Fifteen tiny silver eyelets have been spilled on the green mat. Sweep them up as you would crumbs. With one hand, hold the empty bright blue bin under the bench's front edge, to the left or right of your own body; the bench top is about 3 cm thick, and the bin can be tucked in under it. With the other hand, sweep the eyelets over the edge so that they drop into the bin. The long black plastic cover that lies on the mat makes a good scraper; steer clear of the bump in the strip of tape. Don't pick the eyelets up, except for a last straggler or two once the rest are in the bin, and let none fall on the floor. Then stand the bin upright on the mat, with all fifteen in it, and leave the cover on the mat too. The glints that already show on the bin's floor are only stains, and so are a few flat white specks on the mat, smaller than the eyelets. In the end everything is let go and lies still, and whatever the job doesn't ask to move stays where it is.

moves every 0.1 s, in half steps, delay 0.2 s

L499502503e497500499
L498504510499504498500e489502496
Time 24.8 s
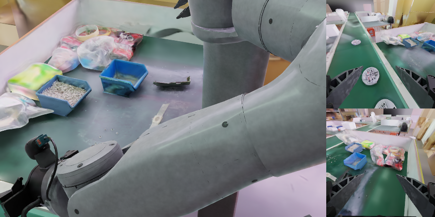C537 R509628543419559494494501600082e618558504 L442624355437556554566502575083e547543315

L496508524499510498500e479506492
L493512537499516498500e465510488
L489516547500520496500e453512485
L489520556499524494500e444514485
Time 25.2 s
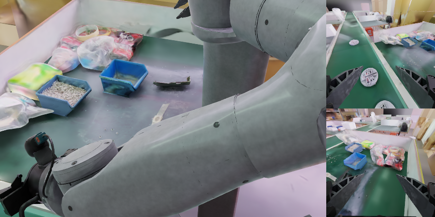C537 R509628543419559494494501600082e618558504 L442625358440557556569502572083e544544314

L488522568497528495500e433516485
L488524577497530495500e425518487
L492524586496534495500e415518489
L496524593496538495500e405520496
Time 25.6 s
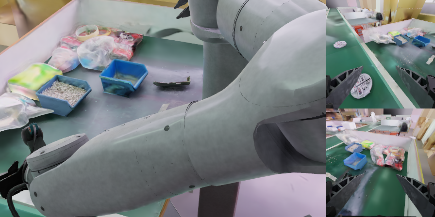C537 R509628543419559494494501600082e618558504 L440629370453560565581499559083e532547311

L499524600496542495500e397520502
L501524604494544496500e391520512
L506524610492546497500e386520521
L511522612490548498500e383518534
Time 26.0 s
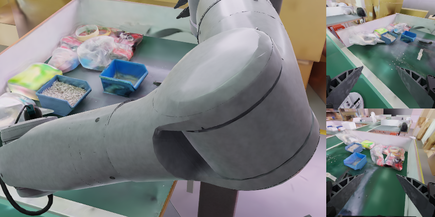C537 R509628543419559494494501600082e618558504 L439635389474563573594498535083e513551311

L519522615488550499500e382518545
L526522616488550499500e383516558
L528516615488550503500e385508570
L532514613486550507500e390506581
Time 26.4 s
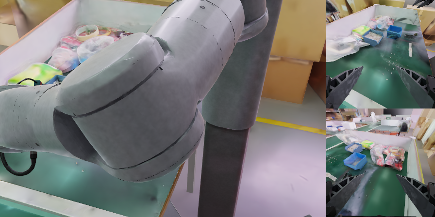C537 R509628543419559494494501600082e618558504 L443640411501569572600497502083e490554318

L540514612486552507500e396504594
L546512611486552507500e404502605
L549510607485552510500e415498616
L556508604485550511500e427496621
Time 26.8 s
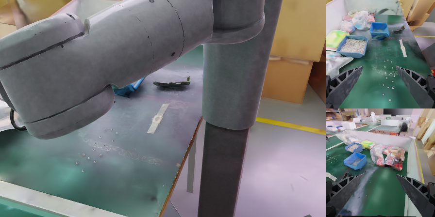C537 R509628543419559494494501600082e618558504 L450643434522577560594499466083e469555335

L558506599486548513500e440492626
L563506594485548516500e454490631
L566506588486548518500e466488634
L571504584488546517500e480486631
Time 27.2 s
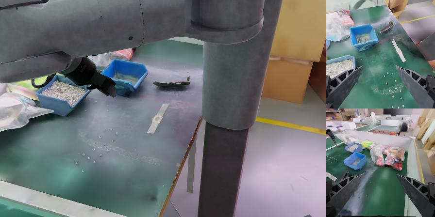C537 R509628543419559494494501600082e618558504 L461645453534585541577501436083e455555359

L572502577488542517500e493486630
L573504569489540519500e504486624
L574504562490540520500e515486619
L575502555491538518500e523486613
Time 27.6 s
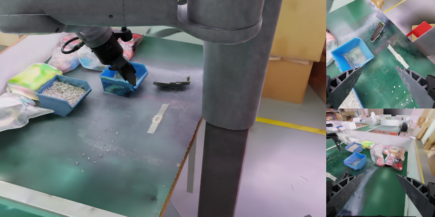C537 R509628543419559494494501600082e618558504 L475646469533592523553502415083e451552385

L572502550493534517500e529486603
L567502543493530519500e536488594
L566504537494528516500e538490584
L562502533496526515500e540492574
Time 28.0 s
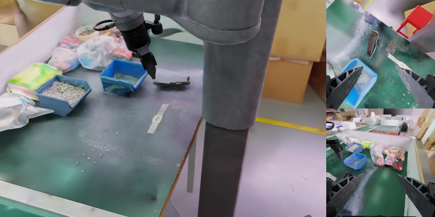C537 R509628543419559494494501600082e618558504 L490647480525596509530501405083e456550407

L554502525496524515500e540492565
L550502521497520512500e537492555
L542502518498516510500e532494544
L532502511497514508500e527496534
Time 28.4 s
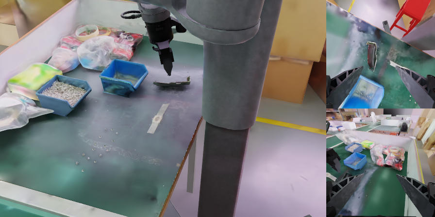C537 R509628543419559494494501600082e618558504 L502647486516599503513501401083e463548421

L521502508499510507500e520498524
L512502506500504504500e510498513
L505500502e504498505
hold
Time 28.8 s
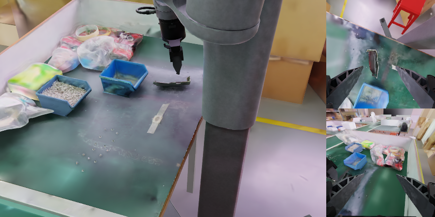C537 R509628543419559494494501600082e618558504 L508648488511599500505500400083e468548428

hold
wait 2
L501510506499500503500
L502520513500500504500
L504526514501500506500
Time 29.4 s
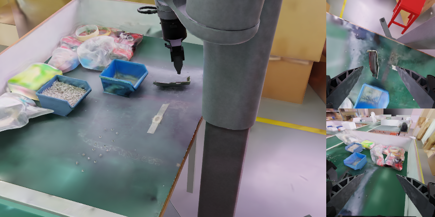C537 R509628543419559494494501600082e618558504 L509648488510599500505500400083e469548429

L506526513499500507500
L506526513498502505500e512540512
L504526514500502504500e508544507
L511516508
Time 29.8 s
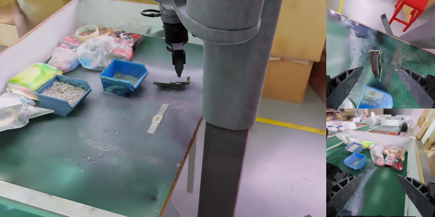C537 R509628543419559494494501600082e618558504 L509652491505600500504500400083e472550432

L507514506499498503500
L503518507
L503518507500500504500e508532503
L503516505500502504495e504536498
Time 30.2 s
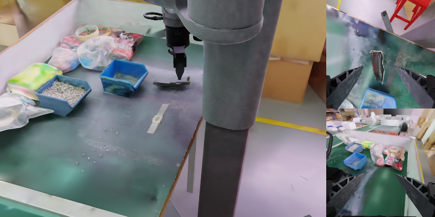C537 R509628543419559494494501600082e618558504 L509656493503600500505500400083e473556434

L511516504499500498495
L504516505
L502514504
L503512501501500502488
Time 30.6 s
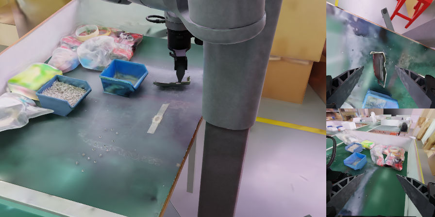C537 R509628543419559494494501600082e618558504 L510659494501600500505500400079e475561434

L503512501501500502488e501530493
L502512499500500500493e500534491
L506512499
L500510500
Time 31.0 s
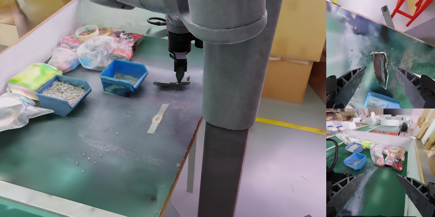C537 R509628543419559494494501600082e618558504 L510661495499600500504501400068e476564434

L500508500
L499506498e501522493
L500508500500502500489e500528491
L505510497498498496489
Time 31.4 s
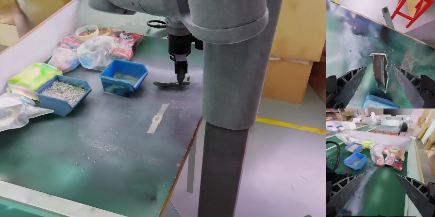C537 R509628543419559494494501600082e618558504 L510663495499600500504500400067e476567433

L504510498499498498494
L499508498
L499510498
L497512499e503526492
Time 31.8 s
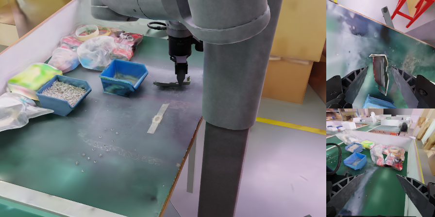C537 R509628543419559494494501600082e618558504 L510664495500600500505500400057e476570432

L499510498e502528490
L505506497498498496460
L502502499499500498460
L500502500500500500460
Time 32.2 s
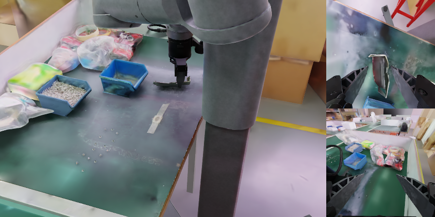C537 R509628543419559494494501600082e618558504 L510666495499600500505500400050e476573432

L500500500500500500465
L500500500500500500464
L500500500500500500464
hold
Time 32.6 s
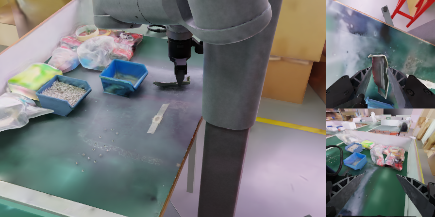C537 R509628543419559494494501600082e618558504 L510666495500600500505500400036e476574431

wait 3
L499490494500500500508
L497480488
L494474487
L491482482
L491488476
L488492475
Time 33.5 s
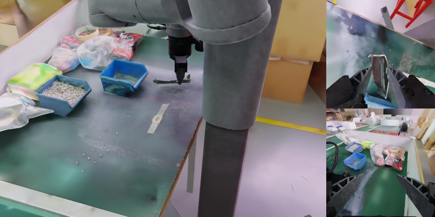C537 R509628543419559494494501600082e618558504 L510663492500600500504500400036e474572430

L488492475e479504475
L487492473e478504473
L493494470
L492494473
